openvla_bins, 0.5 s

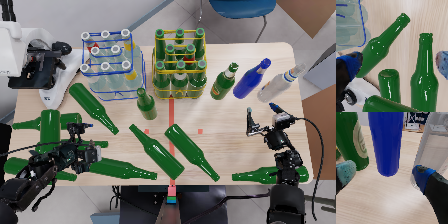R 328 -15 767, -24 -85 48, 97 -25 4, 77. L -255 93 732, 33 -26 91, 2 96 27, 91. Camera 873, -2 -25 -97

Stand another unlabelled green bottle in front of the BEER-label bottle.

127 128 128 129 126 129 213 80 132 114 150 113 196 254
